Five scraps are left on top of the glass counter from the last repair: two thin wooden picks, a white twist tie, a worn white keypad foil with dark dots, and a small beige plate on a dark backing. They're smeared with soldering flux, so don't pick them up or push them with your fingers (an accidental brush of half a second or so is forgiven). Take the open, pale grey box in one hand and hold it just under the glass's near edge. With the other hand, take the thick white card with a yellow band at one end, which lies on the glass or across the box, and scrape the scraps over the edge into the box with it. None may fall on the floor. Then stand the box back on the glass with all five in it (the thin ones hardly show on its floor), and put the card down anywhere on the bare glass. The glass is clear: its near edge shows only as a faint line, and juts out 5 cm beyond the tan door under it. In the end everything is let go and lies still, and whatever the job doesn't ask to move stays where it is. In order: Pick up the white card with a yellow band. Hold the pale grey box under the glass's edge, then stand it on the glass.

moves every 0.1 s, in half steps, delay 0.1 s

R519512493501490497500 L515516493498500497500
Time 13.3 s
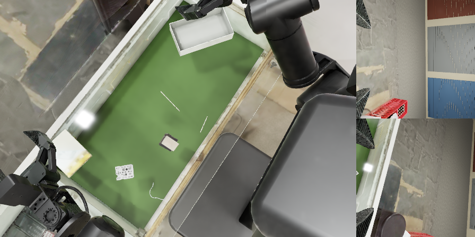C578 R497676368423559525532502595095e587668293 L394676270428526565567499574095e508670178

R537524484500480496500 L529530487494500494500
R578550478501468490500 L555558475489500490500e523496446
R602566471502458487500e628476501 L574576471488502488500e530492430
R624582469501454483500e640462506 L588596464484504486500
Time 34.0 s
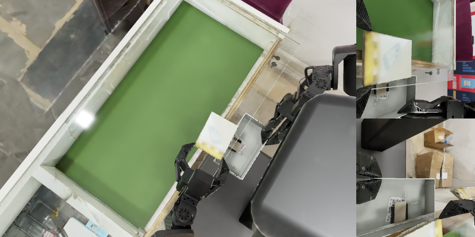C578 R566727272460571442418500557001e653624290 L526719270539552576588504452090e509655139

L536500475
L520484483
L508466490
L486472492498498501490
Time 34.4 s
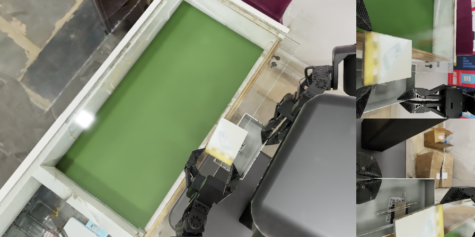C578 R566727272460571442418500557001e653624290 L532717266540553575587503452090e510653136

L469484491
L434498484499496498490
L406502480
L376508473498492501490
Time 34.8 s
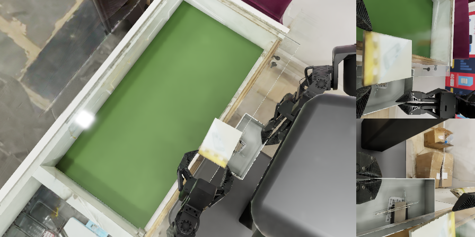C578 R566727272460571442418500557001e653624290 L524713264540552575588501453090e507650134

L362504474498492501490
L357506473498492501490
L355506474499490503490
L369506475499492503490
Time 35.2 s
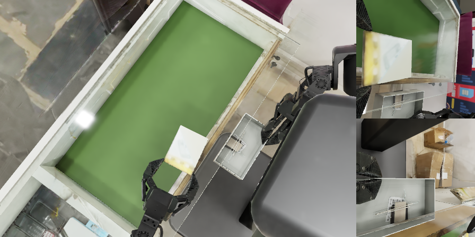C578 R566727272460571442418500557001e653624290 L499714259537552577590500457090e499647133

L382504476498494501490
L415500484
L443500491501496502490
L475498497
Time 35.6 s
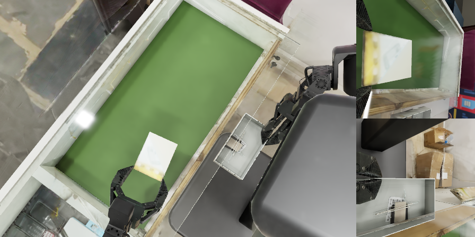C578 R566727272460571442418500557001e653624290 L479715255534553578592500460090e494646134

L487500498
L497498502
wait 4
R523500495 L499506498
R545502489 L499514498499500503490
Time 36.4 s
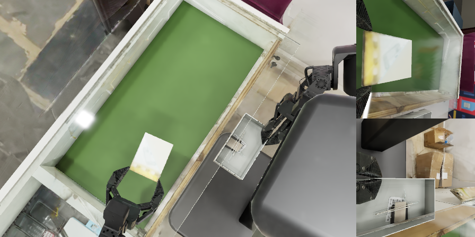C578 R567727271459571442418500557001e653623289 L477715255533553578592500461090e494646134

R555500487 L500522500
R549494489 L501522502
R529470494 L500514500
R515450498 L502506499
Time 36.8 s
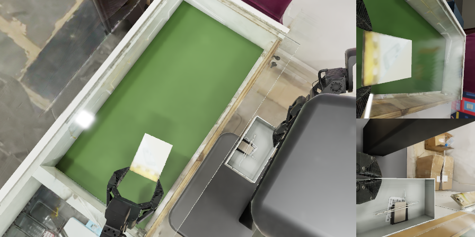C578 R576726269460571442418500557001e656617288 L477719255533553578592501461090e494647135

R502422499
R503410498
R493430504
R487458510
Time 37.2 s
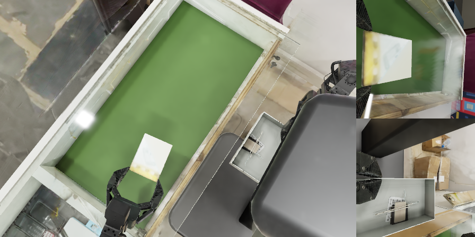C578 R576711269460571442418500557001e658608285 L477719255533553578592501461090e495647136

R461480529
R441492541
R408496564
R386498575
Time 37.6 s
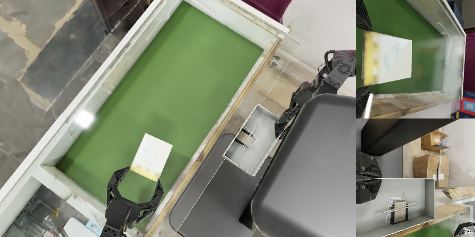C578 R569708275460571442418502558001e657610289 L477719255533553578592501461090e495647136

R384496576
R396496571e450576568
R427506549e459556544
R449514531
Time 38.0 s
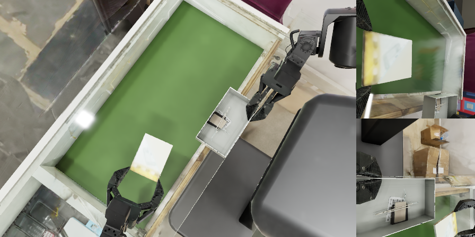C578 R550709288461571442418502557001e650623302 L477719255533553578592501461090e495647136

R476522515
R488524507
R495514503
R497502502
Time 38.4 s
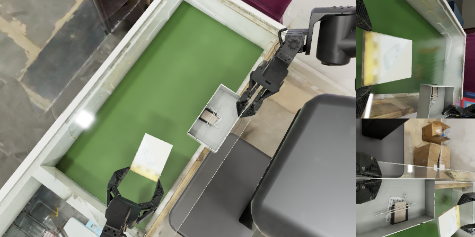C578 R546713291460571442418500557001e646628306 L477719255533553578592501461090e495647136

hold
hold
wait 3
R498500501500500500521 L500500500500500500514
R498500501500500500521 L500500500500500500506
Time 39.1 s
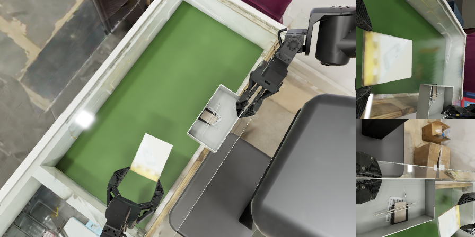C578 R545713291460571442418500557003e646628306 L477719255533553578592501461090e495647136

R500500500500500500517 L500500500500500500505
R502500499500500500507 L499496503
L499494503
L499494503
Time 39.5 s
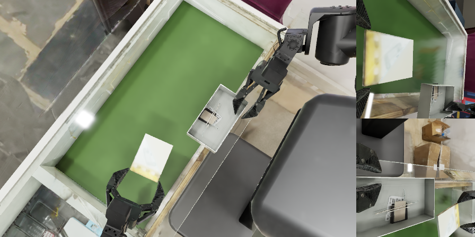C578 R545713291460571442418500557021e645629306 L477720254533554578592501461095e495647136

L499496503
hold
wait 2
R503482505 L497478495
R506462510 L494460490
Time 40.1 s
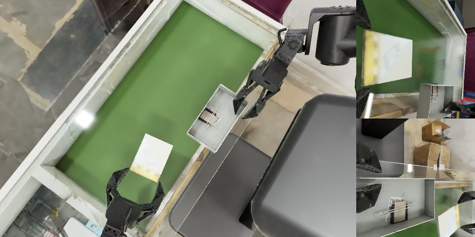C578 R545712291460571442418500557021e646628306 L477718255533553578592501461095e494646135

R515442521 L487444475
R523432530 L487434463
R519448528 L489450467
R514468519 L494470475
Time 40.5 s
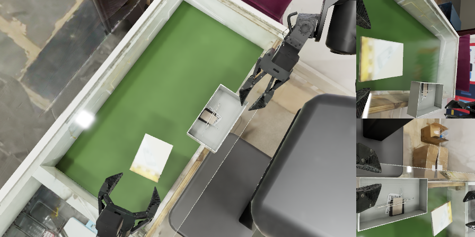C578 R548701295460571442418500557021e649623305 L475707250533553579592501461095e492639129

R507484507 L499488487
R503494501 L499498494
hold
hold
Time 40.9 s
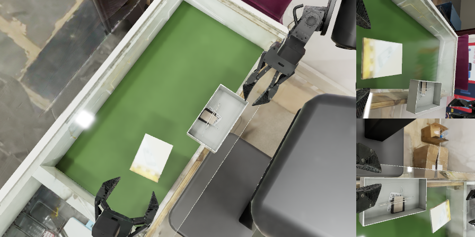C578 R549698297460571442418500557021e650621303 L474704248533553578592501461095e491635127

hold
hold
hold
hold
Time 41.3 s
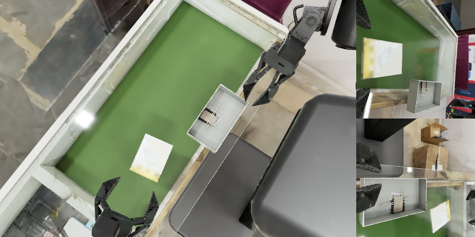C578 R549698297460571442418500557021e650621303 L474704248533553578592501461095e491635127

hold
hold
hold
hold
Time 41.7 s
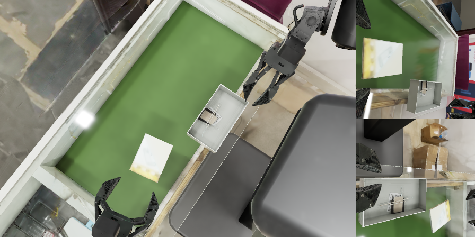C578 R549698297460571442418500557021e650621303 L474704248533553578592501461095e491635127

hold
hold
hold
hold
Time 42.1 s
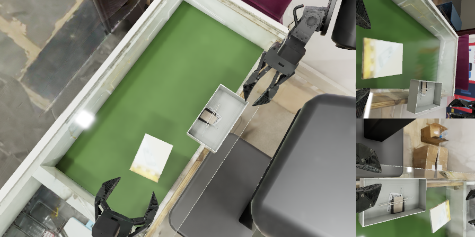C578 R549698297460571442418500557021e650621303 L474704248533553578592501461095e491635127

done
